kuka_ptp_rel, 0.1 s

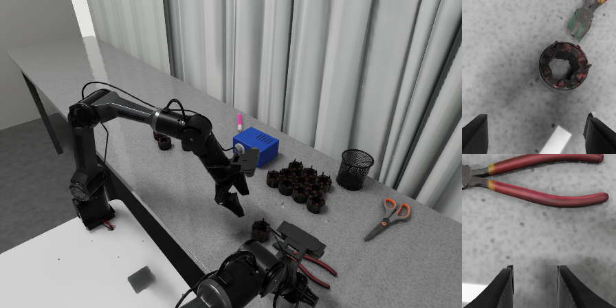R joints 2 45 -28 3 48 -8, 191 -293 51, 49 5 -87, 12 -99 1, 28. L joints -58 103 -89 1 50 -2, 252 -87 93, 27 -40 -87, -84 -54 -1, 61. Camera -119 -447 626, 54 59 -60, 74 -68 1

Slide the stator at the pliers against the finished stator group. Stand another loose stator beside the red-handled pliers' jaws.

R: PTP_REL {A1 1.68, A2 1.26, A3 -0.12, A4 2.10, A5 -0.78, A6 -4.07}
R: GRIP(27.8)
L: PTP_REL {A1 2.62, A2 -3.73, A3 4.68, A4 0.02, A5 -1.00, A6 -0.17}
L: GRIP(61.5)
